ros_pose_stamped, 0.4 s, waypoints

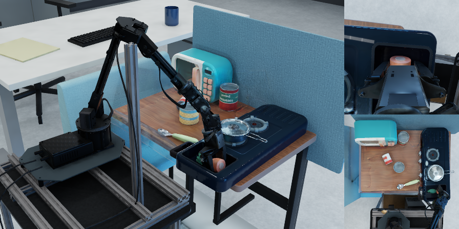R 211 -280 38, 5 -29 -96, -98 -18 0, 46. Camera -464 -926 693, 55 68 -48, 78 -63 0
pose: {position: {x: 0.2114, y: -0.2801, z: 0.0381}, orientation: {x: 0.758, y: -0.634, z: 0.115, w: 0.096}}
gripper: {position: 0.0461}

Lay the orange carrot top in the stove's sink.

pose: {position: {x: 0.2097, y: -0.2713, z: 0.1031}, orientation: {x: 0.755, y: -0.637, z: 0.120, w: 0.098}}
gripper: {position: 0.0463}
